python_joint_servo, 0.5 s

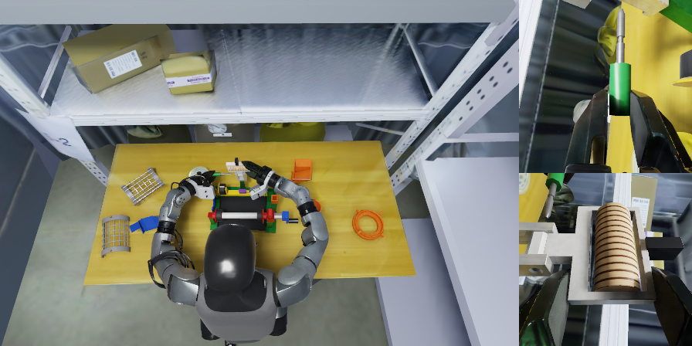R joints -71 -40 41 37 -38 -40 -2, 413 -7 214, 52 85 -8, -1 10 99, 53. L joints -48 43 -13 24 18 -24 -39, 414 115 147, 69 -64 -34, -51 -9 -86, 15. Camera -82 -38 1116, 46 -2 -89, 0 -100 2
right.servo_j([-1.246, -0.690, 0.711, 0.643, -0.657, -0.693, -0.038])
right.gripper.move(0.053)
left.servo_j([-0.836, 0.746, -0.227, 0.415, 0.314, -0.417, -0.687])
left.gripper.move(0.015)

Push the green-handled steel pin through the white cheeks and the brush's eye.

right.gripper.move(0.013)
left.servo_j([-0.843, 0.745, -0.228, 0.413, 0.312, -0.419, -0.688])
left.gripper.move(0.000)
